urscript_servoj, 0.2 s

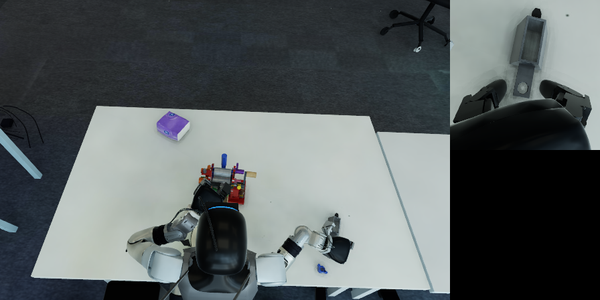R joints -19 -12 -46 -7 -82 71 24, 155 -425 21, 46 -18 -87, -16 -98 12, 43, tips -16 57 131, -17 109 128, -50 43 60. L joints -33 43 -46 -51 89 27 -22, 260 13 209, 75 -22 -62, 27 -76 59, 33, tips 8 60 125, 10 101 131, 45 40 55. Camera -152 3 1053, 56 -1 -83, 2 -100 3
servoj([-0.3233, -0.2026, -0.7966, -0.1175, -1.4345, 1.2363, 0.4132]) # right
rq_move(139) # right
set_thumb([-0.016, 0.057, 0.131]) # right
set_index([-0.017, 0.109, 0.128]) # right
set_middle([-0.050, 0.043, 0.060]) # right
servoj([-0.5794, 0.7426, -0.8046, -0.8901, 1.5531, 0.4746, -0.3798]) # left
rq_move(167) # left
set_thumb([0.008, 0.060, 0.125]) # left
set_index([0.010, 0.101, 0.131]) # left
set_middle([0.045, 0.040, 0.055]) # left

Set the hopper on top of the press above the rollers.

servoj([-0.3228, -0.1972, -0.7982, -0.1150, -1.4257, 1.2331, 0.4140]) # right
rq_move(125) # right
set_thumb([-0.016, 0.058, 0.131]) # right
servoj([-0.5390, 0.8755, -0.7068, -0.8919, 1.2201, 0.4318, -0.0754]) # left
rq_move(193) # left
set_thumb([0.007, 0.064, 0.124]) # left
set_index([0.009, 0.100, 0.131]) # left
